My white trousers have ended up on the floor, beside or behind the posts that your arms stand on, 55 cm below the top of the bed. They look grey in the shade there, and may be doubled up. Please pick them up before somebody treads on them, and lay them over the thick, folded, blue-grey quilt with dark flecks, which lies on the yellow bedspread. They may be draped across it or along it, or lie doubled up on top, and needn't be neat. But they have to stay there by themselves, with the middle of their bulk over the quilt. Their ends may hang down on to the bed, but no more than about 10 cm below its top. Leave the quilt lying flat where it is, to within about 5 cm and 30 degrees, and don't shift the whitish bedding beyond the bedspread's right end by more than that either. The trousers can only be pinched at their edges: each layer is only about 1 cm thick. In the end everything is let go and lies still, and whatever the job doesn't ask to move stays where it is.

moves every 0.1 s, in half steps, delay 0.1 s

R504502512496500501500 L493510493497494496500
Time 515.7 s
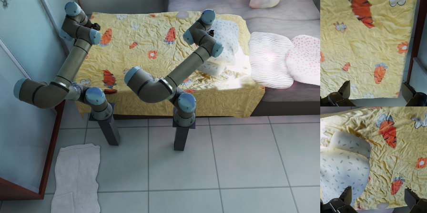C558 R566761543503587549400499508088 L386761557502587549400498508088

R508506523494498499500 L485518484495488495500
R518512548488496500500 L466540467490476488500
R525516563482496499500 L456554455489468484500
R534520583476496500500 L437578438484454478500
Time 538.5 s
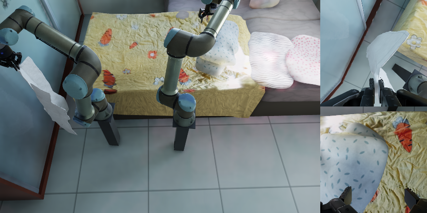C558 R586774595500600500400500496088 L299749467501600500590499544009

L482488645500518500491
L484490647498516500491
L488492646500514500491
L490496646500512500491
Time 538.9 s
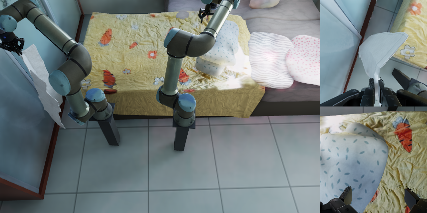C558 R586774595500600500400500496088 L296747493501600500594499534009

L492496647500510498491
L494500647500508498491
L496500647500508498491
L500504646502506498491
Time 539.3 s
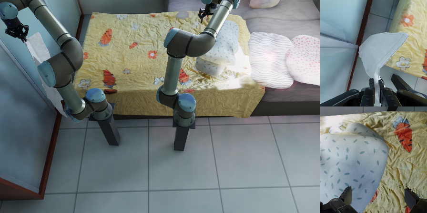C558 R586774595500600500400500496088 L294746520501600500596499528009

L503504650502506498491
L508506647501504496491
L510506646
L518510645501502494491
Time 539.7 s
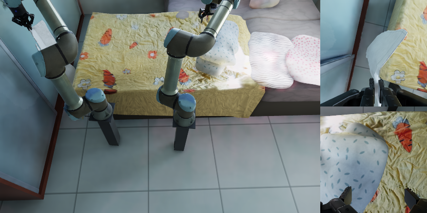C558 R586774595500600500400500496088 L295746546503600501597497524009

L524512646501502494491
L538514642501502492491
L548516640501502492491
L564518629500502490491
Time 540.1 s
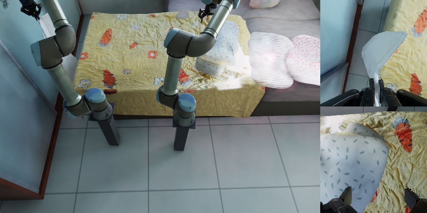C558 R586774595500600500400500496088 L300748572506600502597493523009

L574520626502502488491
L592522612502502488491
L601524605504500485491
L616524588504502485491
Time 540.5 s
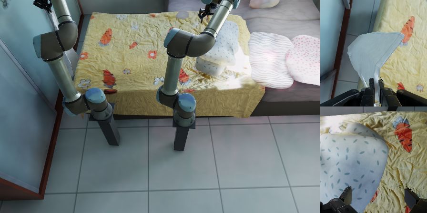C558 R586774595500600500400500496088 L314751594514599503597486522009

L621526579504502485491
L630530563502502486491
L635530552502500486491
L638532540502500486491
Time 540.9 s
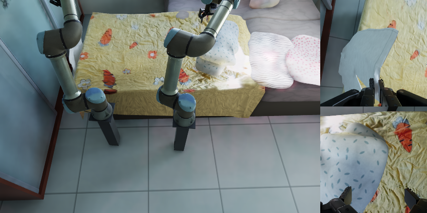C558 R586774595500600500400500496088 L336756608523597505595477520009

L640532535504502485491
L641534529504502487491
L640536525504502487491
L641540519502502488491
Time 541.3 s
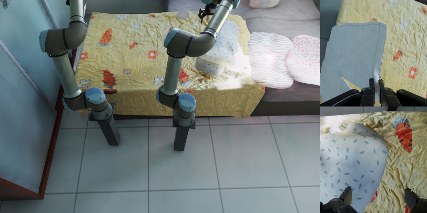C558 R586774595500600500400500496088 L362762614531595506593468519009

L640540515502502488491
L642542511502502489491
L641544509502500489491
L637546507502500489491
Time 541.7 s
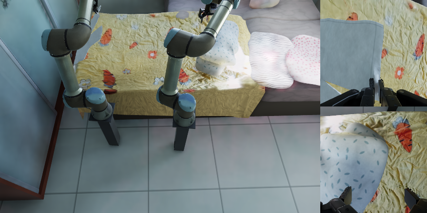C558 R586774595500600500400500496088 L387769617538592507591462517009

L633544506500500490491
L618540503501502492491
L608536502501502492491
L585530500501502494491
